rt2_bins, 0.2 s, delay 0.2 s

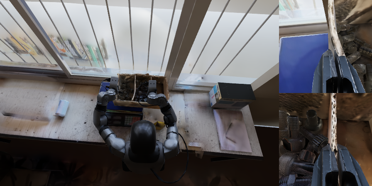R 409 -48 220, 76 -1 -65, -1 -100 0, 5. L 421 191 231, 76 -7 -64, -13 -99 -4, 3. Camera -94 26 1112, 47 1 -89, 2 -100 0

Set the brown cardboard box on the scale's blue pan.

0 128 137 128 127 128 128 255 128 138 128 128 128 128 255
